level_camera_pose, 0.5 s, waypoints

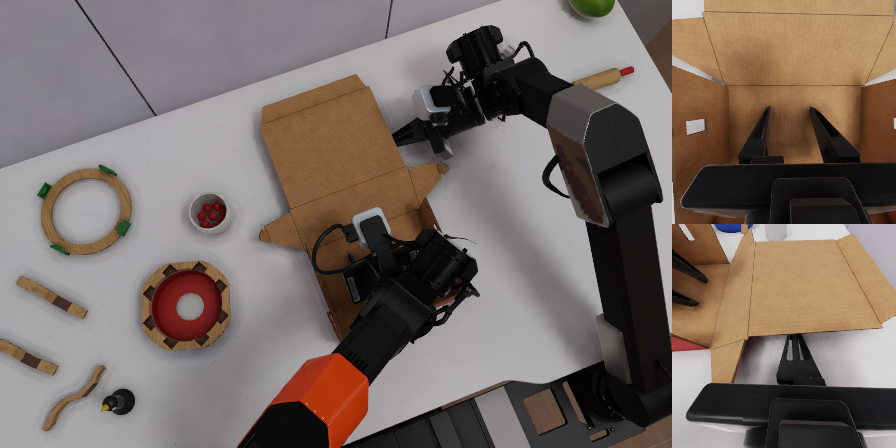R 84 825 350, -87 44 -24, -27 -1 96, 0. L 49 827 175, -21 80 56, 93 -1 37, 50. Camera 843, 0 97 26, 100 0 0
R521706337413544476473499596000 L512707294479580556593499537050

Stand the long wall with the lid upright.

R522695333414544476473499596000 L512709293479582554593500536050
